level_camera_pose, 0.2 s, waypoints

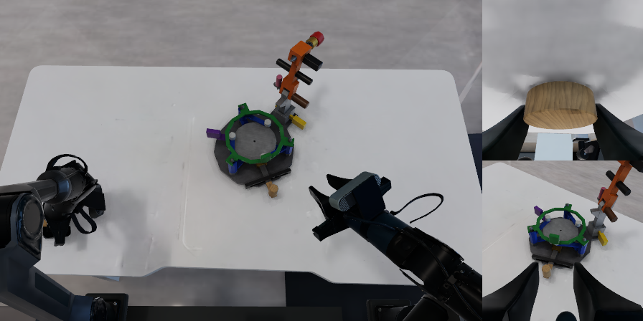R 138 623 218, -49 53 69, 82 0 58, 31. L -449 832 211, -58 80 -15, 25 0 -97, 59. Camera 852, -1 92 40, 100 1 0
R535656304451553569582500558031 L388708303442580485525500403059

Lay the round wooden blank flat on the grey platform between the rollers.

L388702303442580485526501403019
